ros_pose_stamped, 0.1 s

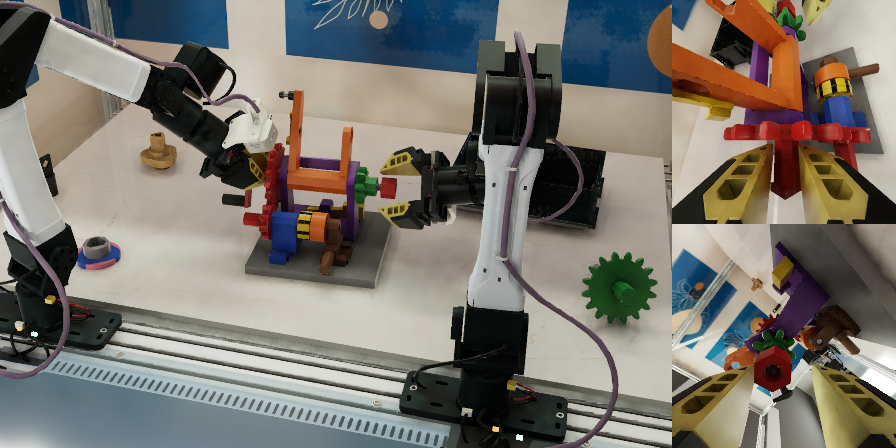R 303 -109 120, 4 97 -25, -74 -14 -66, 55. L 301 85 122, 34 -65 -68, -92 -6 -40, 22. Camera -816 -344 756, 82 23 -52, 27 -96 0
right_pose: {position: {x: 0.3027, y: -0.1087, z: 0.1196}, orientation: {x: -0.717, y: 0.331, z: 0.231, w: 0.568}}
right_gripper: {position: 0.0551}
left_pose: {position: {x: 0.3006, y: 0.0854, z: 0.1215}, orientation: {x: 0.618, y: -0.677, z: 0.387, w: 0.103}}
left_gripper: {position: 0.0219}

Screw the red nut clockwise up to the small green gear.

right_pose: {position: {x: 0.3137, y: -0.1064, z: 0.1264}, orientation: {x: -0.741, y: 0.234, z: 0.114, w: 0.619}}
right_gripper: {position: 0.0557}
left_pose: {position: {x: 0.3007, y: 0.0855, z: 0.1215}, orientation: {x: 0.618, y: -0.676, z: 0.387, w: 0.103}}
left_gripper: {position: 0.0000}
